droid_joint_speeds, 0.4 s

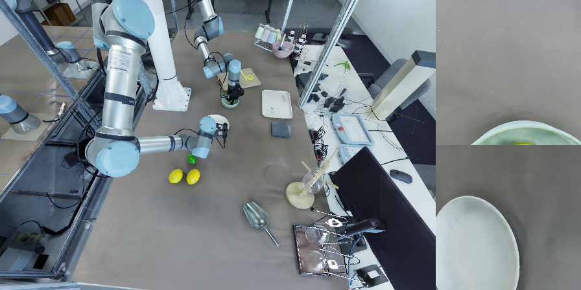R joints 41 -98 98 -20 129 76, 335 -403 82, -1 50 -87, 2 -87 -50, 32. L joints -27 -151 -65 -96 -109 -4, 458 -54 40, 0 0 -100, -92 -40 0, 13. Camera 423 -1134 997, -4 58 -81, 100 7 1

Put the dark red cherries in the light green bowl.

[0.00, 0.00, 0.00, 0.00, 0.00, 0.00, 0.63, 0.00, 0.00, 0.00, 0.00, 0.00, 0.00, 0.61]
